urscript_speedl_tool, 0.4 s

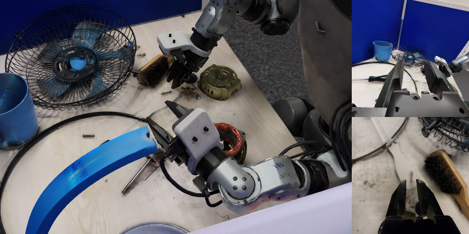R -6 634 659, -53 82 -22, -37 1 93, 17. L -22 477 423, -64 -8 76, 75 -24 61, 35. Camera 668, 0 75 66, 100 0 0

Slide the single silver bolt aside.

speedl(in_tool([-0.005, 0.000, 0.020, -0.01, 0.02, 0.02]), a=5) # right
rq_move(203) # right
speedl(in_tool([0.000, 0.000, 0.000, 0.00, 0.00, 0.00]), a=5) # left
rq_move(148) # left
